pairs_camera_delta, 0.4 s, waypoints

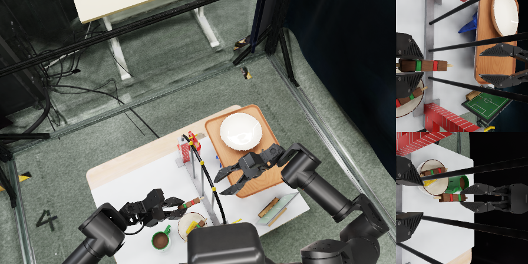R 83 205 1198, -73 57 38, -42 -81 40, 44. L -61 277 1185, 65 5 76, 42 80 -42, 21. Camera 1359, -2 -44 -90

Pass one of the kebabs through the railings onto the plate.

R: position x=-18 y=+15 z=+9 rotation rx=-0.2 ry=-0.1 rz=+0.0 grip=+1 | L: position x=+44 y=-21 z=+7 rotation rx=+0.9 ry=+0.4 rz=-0.1 grip=-21
